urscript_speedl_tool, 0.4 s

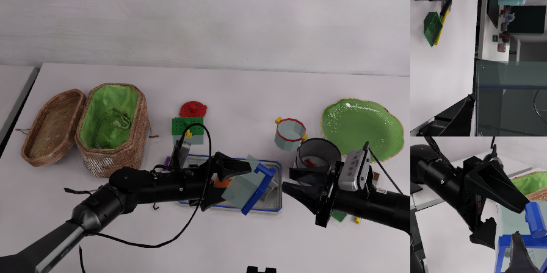R 159 612 382, -88 18 43, 46 16 87, 32. L 60 676 421, 92 28 26, 29 -96 2, 92. Camera 957, 0 78 62, 100 0 0

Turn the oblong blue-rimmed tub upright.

speedl(in_tool([-0.006, 0.002, 0.054, 0.00, 0.03, -0.01]), a=5) # right
rq_move(173) # right
speedl(in_tool([0.000, 0.000, 0.000, 0.00, 0.00, 0.00]), a=5) # left
rq_move(125) # left
